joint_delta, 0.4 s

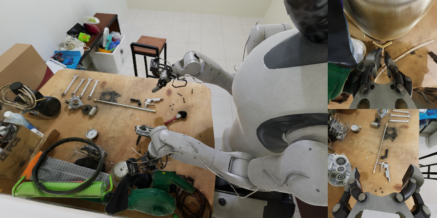R joints -88 -80 92 -127 -78 -3 64, 459 -234 196, 81 13 -57, 16 -99 0, 121. L joints 77 -105 -79 -89 107 43 -76, 423 161 12, 32 21 -93, 55 -84 0, 6. Camera 304 355 812, 9 -57 -82, -99 -15 0

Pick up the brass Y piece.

L508514520464515506465494
